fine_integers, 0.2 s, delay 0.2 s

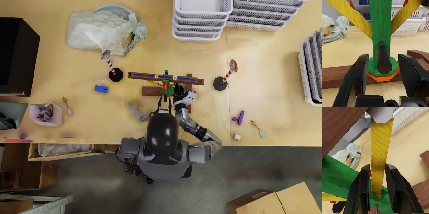R 325 -42 162, 97 16 -19, -1 -75 -66, 17. L 268 15 93, 100 -4 4, -4 -100 -2, 37. Camera -48 9 1340, 21 2 -98, 10 -100 0
32527,-4182,16232,-19881,5898,-15413,1743,26809,1517,9346,21618,-691,22529,3669

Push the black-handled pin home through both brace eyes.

32526,-4196,16217,-19902,5898,-15408,0,26808,1514,9305,21634,-694,22523,2756
